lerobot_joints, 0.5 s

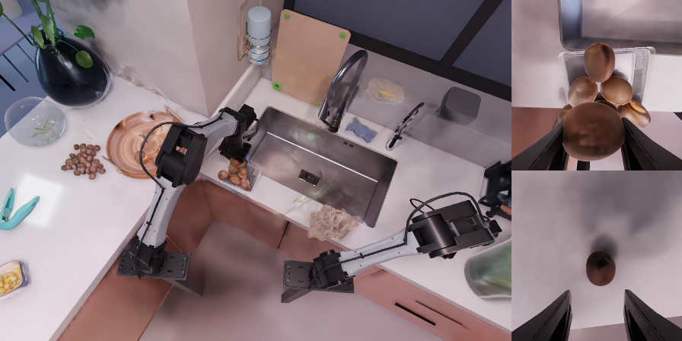R joints -72 135 89 -42 -7 -34, 148 -651 78, 12 1 -99, -62 -78 -8, 48. L joints -27 138 105 -57 0 -7, 406 42 121, 0 -1 -100, -35 -94 1, 46. Camera -141 -50 1094, 46 1 -89, 7 -100 2
{"right_j1.pos": -72.3, "right_j2.pos": 135.4, "right_j3.pos": 88.7, "right_j4.pos": -41.5, "right_j5.pos": -6.6, "right_j6.pos": -33.6, "right_grip.pos": 49, "left_j1.pos": -27.2, "left_j2.pos": 138.3, "left_j3.pos": 105.1, "left_j4.pos": -56.5, "left_j5.pos": 0.3, "left_j6.pos": -6.9, "left_grip.pos": 46}

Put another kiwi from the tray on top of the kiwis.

{"right_j1.pos": -71.9, "right_j2.pos": 141.0, "right_j3.pos": 89.0, "right_j4.pos": -36.2, "right_j5.pos": -6.5, "right_j6.pos": -33.1, "right_grip.pos": 48, "left_j1.pos": -27.6, "left_j2.pos": 141.4, "left_j3.pos": 103.9, "left_j4.pos": -52.0, "left_j5.pos": 0.1, "left_j6.pos": -7.2, "left_grip.pos": 45}
